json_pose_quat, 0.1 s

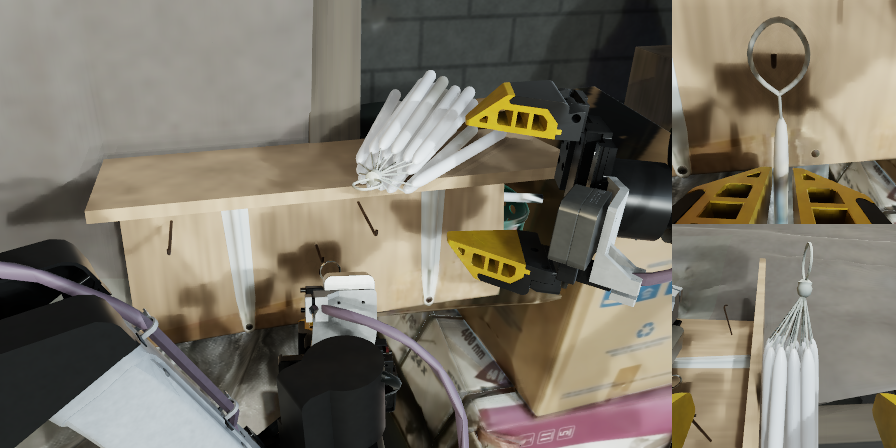R 155 -25 282, 31 95 6, 0 -6 100, 90. L 255 65 98, 99 -10 4, -10 -100 -2, 9. Camera -268 158 478, 88 -17 -45, -19 -98 0
{"right": {"position": [0.155, -0.025, 0.282], "rotation": [0.109, 0.113, 0.677, 0.719], "gripper": 0.090}, "left": {"position": [0.255, 0.065, 0.098], "rotation": [0.028, 0.692, -0.039, 0.721], "gripper": 0.009}}

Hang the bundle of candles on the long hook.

{"right": {"position": [0.168, 0.002, 0.290], "rotation": [0.121, 0.113, 0.681, 0.713], "gripper": 0.089}, "left": {"position": [0.268, 0.066, 0.095], "rotation": [0.028, 0.692, -0.040, 0.720], "gripper": 0.005}}
